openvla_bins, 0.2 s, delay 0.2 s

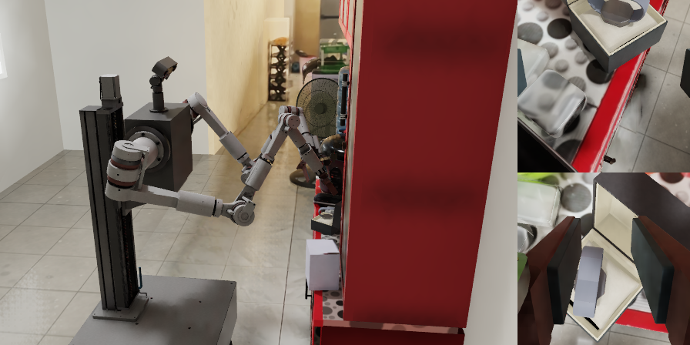R 267 60 1939, 56 76 32, 7 35 -94, 27. L 232 30 2076, 21 88 -43, -95 10 -28, 77. Base. Head 0 35. Camera 884, 0 -94 -34

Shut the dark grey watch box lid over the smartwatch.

136 130 123 128 128 128 34 128 128 128 128 128 128 255 128 128 128 128 128
